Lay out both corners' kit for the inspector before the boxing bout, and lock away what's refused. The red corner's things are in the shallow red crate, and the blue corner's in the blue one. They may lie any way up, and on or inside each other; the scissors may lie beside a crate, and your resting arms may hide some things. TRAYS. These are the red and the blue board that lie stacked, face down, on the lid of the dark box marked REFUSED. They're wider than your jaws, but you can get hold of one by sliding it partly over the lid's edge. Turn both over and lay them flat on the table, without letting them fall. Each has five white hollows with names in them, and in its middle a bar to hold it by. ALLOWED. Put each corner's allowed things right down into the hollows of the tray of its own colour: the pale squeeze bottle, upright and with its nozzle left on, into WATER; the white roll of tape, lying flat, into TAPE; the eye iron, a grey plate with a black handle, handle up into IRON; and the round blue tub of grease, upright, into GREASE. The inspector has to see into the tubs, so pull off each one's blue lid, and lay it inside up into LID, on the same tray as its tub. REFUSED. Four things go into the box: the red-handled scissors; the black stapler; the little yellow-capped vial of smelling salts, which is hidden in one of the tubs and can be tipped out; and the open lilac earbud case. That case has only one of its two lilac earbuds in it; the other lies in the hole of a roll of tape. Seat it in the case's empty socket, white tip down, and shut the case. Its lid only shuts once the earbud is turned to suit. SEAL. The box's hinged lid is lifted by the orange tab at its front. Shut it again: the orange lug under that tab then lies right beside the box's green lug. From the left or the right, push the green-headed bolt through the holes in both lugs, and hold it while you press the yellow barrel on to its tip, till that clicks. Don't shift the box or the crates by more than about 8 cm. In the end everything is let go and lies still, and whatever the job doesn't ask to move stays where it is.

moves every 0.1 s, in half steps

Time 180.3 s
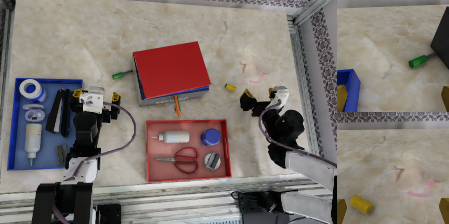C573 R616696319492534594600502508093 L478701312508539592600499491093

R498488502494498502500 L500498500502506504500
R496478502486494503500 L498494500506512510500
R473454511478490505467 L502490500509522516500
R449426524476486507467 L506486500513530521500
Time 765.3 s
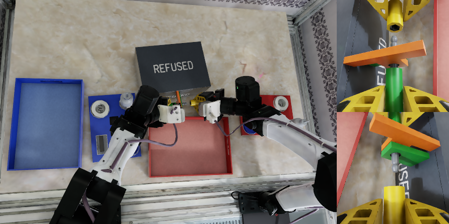C573 R559704306424560524486449585019 L538703303566563540514542410016

L510502502
L506502500
hold
hold
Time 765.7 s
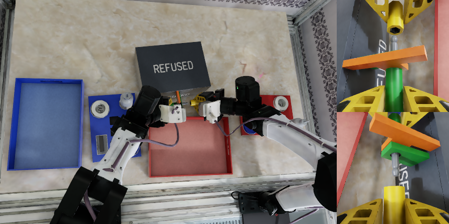C573 R559704306424560524486449585019 L539703303566563540515541410016

hold
R498500500
R496498500500498500490
R494496500
R492496500500496500490
R490494500
R488492497
R490494500
R492492502
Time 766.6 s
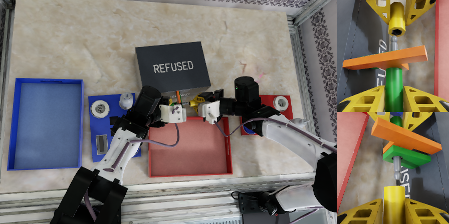C573 R559704306424560523485449585019 L539703303566563541515541410016

R494494502
R494492502
R494494502
R494492502
R494492504
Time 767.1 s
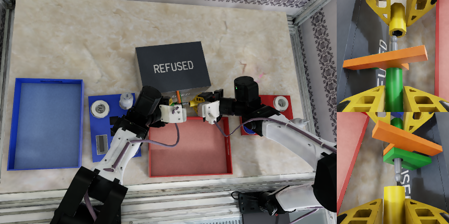C573 R558704306424560523485449585019 L539703303566563541516542411016

R496494504
hold
hold
hold
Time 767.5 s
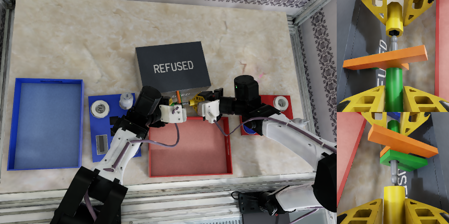C573 R558703306424560523485449585019 L539703303566563541516542411016

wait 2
R496502500
R490502500
R488502497
R486502499
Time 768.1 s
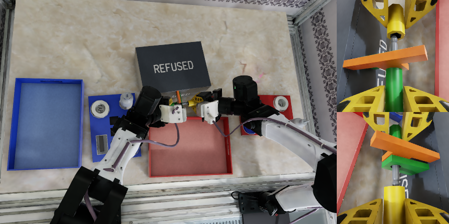C573 R557703305423560522484448584019 L539703303566563541516542411016

R488502501
R484502501
R486502501
R486502501
